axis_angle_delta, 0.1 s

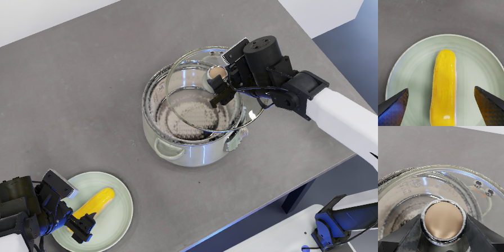R 377 -205 221, 74 23 -63, 28 -96 -2, 46. L 292 177 93, 30 -50 -81, -90 -43 -7, 73. Camera -77 96 995, 42 -21 -88, -45 -89 0

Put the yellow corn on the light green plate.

right position: 1.2 3.8 -1.2; rotation: -0.14 -0.33 0.93 3.1; gripper: 0.0
left position: -1.9 2.2 3.0; rotation: 0.00 0.81 -0.59 1.8; gripper: 8.5
